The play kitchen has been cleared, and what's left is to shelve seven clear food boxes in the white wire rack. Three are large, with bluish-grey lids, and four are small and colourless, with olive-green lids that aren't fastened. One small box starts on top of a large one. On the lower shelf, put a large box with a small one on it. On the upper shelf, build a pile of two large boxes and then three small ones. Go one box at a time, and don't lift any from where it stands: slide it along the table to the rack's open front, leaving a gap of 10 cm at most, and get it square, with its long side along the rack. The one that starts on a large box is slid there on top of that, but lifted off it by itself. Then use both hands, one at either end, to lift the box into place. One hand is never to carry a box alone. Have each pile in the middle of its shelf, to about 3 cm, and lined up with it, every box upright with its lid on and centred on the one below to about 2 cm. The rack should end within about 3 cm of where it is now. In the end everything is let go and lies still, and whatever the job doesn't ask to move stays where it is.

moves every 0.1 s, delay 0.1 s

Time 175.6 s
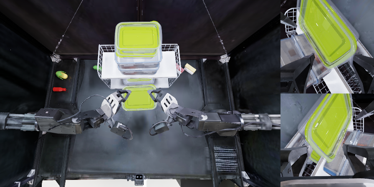C577 R516627277435558549547581466056 L489627275561560552453580462060

R491429493498498503500 L508424496499501495500
R491430493498498503500 L508426496499502496500
R490431493498498503500 L509427496499502496500
R489434493499497502500 L509430496498502497500
R488438498498497502500 L509434501498502497500
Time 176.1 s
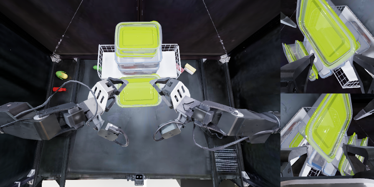C577 R516595277434557549546582466056 L489596276562560551454580463060

R488443502498497501500 L510438506499502497500
R487455514 L511449517499502498500
R486465522497498501500 L512460525498503498500
R485481534497498501500 L512475537498503498500
R484492541497497501500 L512487543498503497500
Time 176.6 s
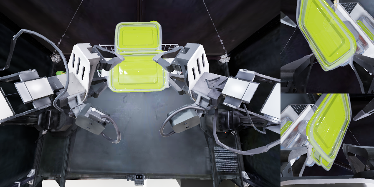C577 R516571285433556549545583466056 L489572284564559550454581463060

R483501546497496501500 L513496547498503497500
R482504547497496502500 L513499549498503497500
R482507543497496503500 L514500545498504496500
R481508540497495503500 L515502541498504496500
R481512529497495503500 L516508531498504496500
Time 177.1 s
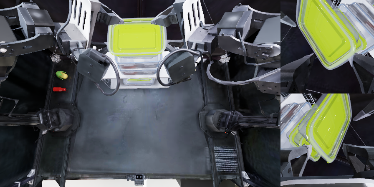C577 R515570307434557549546582466056 L489570306563560550453580463060

R481517521497495502500 L517513523497504496500
R481518508497495502500 L517514509498505496500
R482520500497495502500 L516516500498505497500
R483521494497495502500 L515516493498504498500
R485518491497495502500 L514513490498504498500
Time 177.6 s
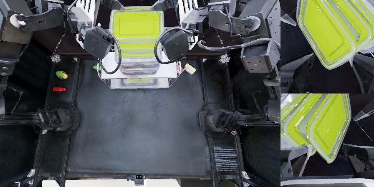C577 R515574322434557549545582465056 L488575321564559550454581463060

R487513490497496501500 L513508488498504497500
R489509490498496501500 L511505489498503497500
R488508490498496501500 L511502489498503497500
R488507489498496501500 L512502489498503498500
R489506490498497501500 L512502489498503498500
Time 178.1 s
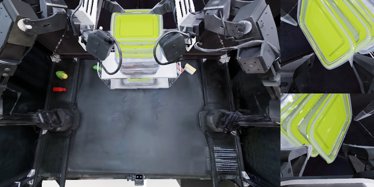C577 R515577322434557549545582465056 L488577322564559550454581463060

R489505489498496502500 L512502489498503498500
R489505490498497502500 L512502489498503498500
R489504489498496502500 L512503489498503498500
R489503489498496502500 L512503489498503498500
R489504490498497501500 L512502489498503498500
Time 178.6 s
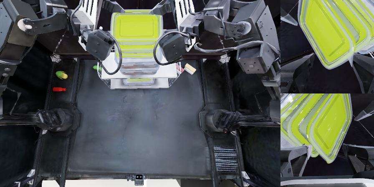C577 R515577322434557549545582465056 L488577322564559550455581463060

R491502492498497501500 L510501490498503498500
R494500495499498501500 L508500491499503498500
R499496498500499501500 L502494494500501498500
R505493502500500501500 L496489498
R513493503 L488489499
R521494504500501500500 L481489499500500499500
R531490501 L470487498
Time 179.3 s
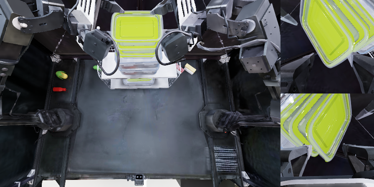C577 R516576322433557548545582465056 L487575321565559549454581463060

R535490497 L466488494
R537487492 L463486490
R537486489 L463485487
R530489490 L471489489
R522493493 L479493492
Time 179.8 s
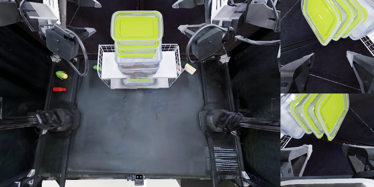C577 R531569319433556549544583466056 L472568317565558550455582464060

R512499497 L490499496
R505502500 L495501499
R502504502 L499503500
R501504503 L499503500
R501504502 L500503501
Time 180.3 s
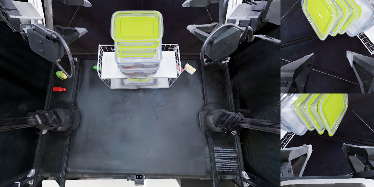C577 R535567318433556549544583465056 L469567316565558550455582464060

R501504502 L500503501
R501504502 L500503501
R501505502 L500503501
R501504502 L500503501
R501504502 L500503501
R501504502 L500503501
R501504502 L500503501
R501504502 L500503501
R501504502 L500503501
R501504502 L500503501
R501502502 L500503501
R500503502 L501503501
R501503502 L500503501
R501502502 L500503501
R501503502 L500503501
R500502501 L500502501
R500502501 L500503501
R501503501 L500503501
R500503502 L500503501
R501502501 L500503501
R501502501 L500503501
R501501501 L500503501
R501502501 L500503501
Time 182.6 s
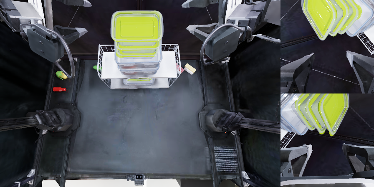C577 R535568318434557549545582465056 L469567316565558550455582464060

R500502501 L500503501
R501502501 L500503501
R501501501 L500502501
R501501501 L500504501
R500501501 L500503501
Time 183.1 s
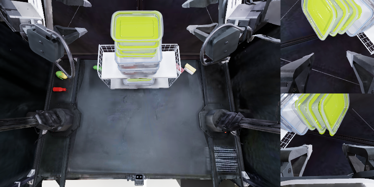C577 R535568318434557549545582465056 L469567316565558550455582464060

R500502501 L500503501
L500503501
L500503501
L500503501
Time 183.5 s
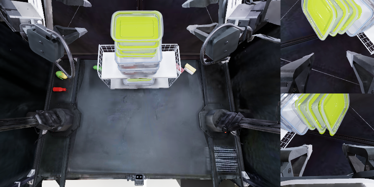C577 R535568318434557549545582465056 L469567316565558550455582464060

done
